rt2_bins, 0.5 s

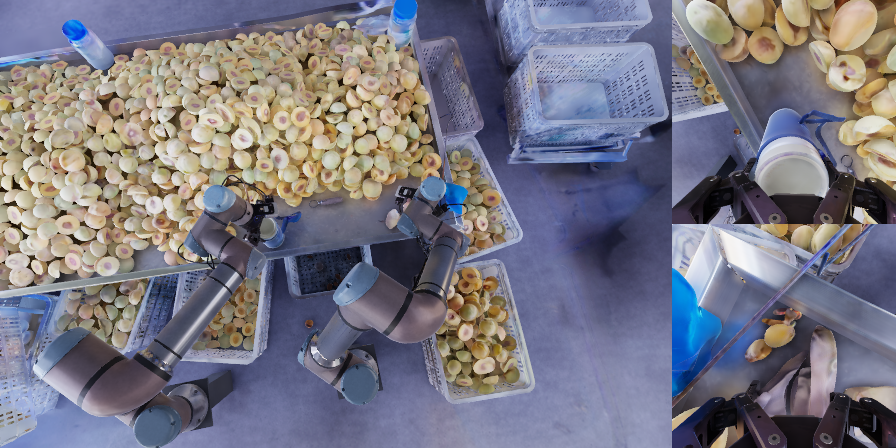R 548 -660 15, 7 -7 -100, -44 89 -9, 77. L 541 -93 157, -12 -23 -97, 89 -46 0, 83. Camera 248 -282 1354, 21 -4 -98, -19 -98 0

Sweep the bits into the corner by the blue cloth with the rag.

0 129 149 128 134 132 122 29 128 129 126 128 128 128 131
